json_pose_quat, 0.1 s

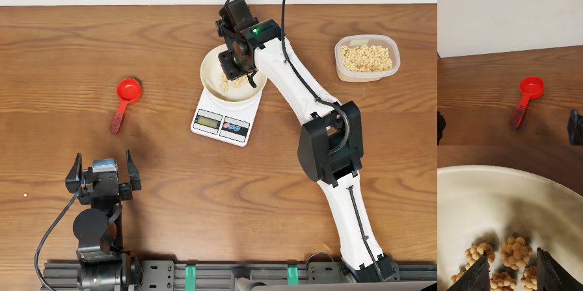R 509 9 82, 31 14 -94, 41 -91 0, 31. L 238 290 177, 98 18 -13, 15 -97 -17, 90. Camera 22 43 905, 32 1 -95, 1 -100 -1
{"right": {"position": [0.509, 0.009, 0.082], "rotation": [0.037, -0.963, -0.206, -0.167], "gripper": 0.031}, "left": {"position": [0.238, 0.290, 0.177], "rotation": [0.116, -0.752, -0.003, -0.648], "gripper": 0.090}}

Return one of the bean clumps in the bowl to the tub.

{"right": {"position": [0.511, 0.007, 0.062], "rotation": [0.031, -0.966, -0.207, -0.152], "gripper": 0.032}, "left": {"position": [0.238, 0.289, 0.177], "rotation": [0.116, -0.752, -0.002, -0.649]}}
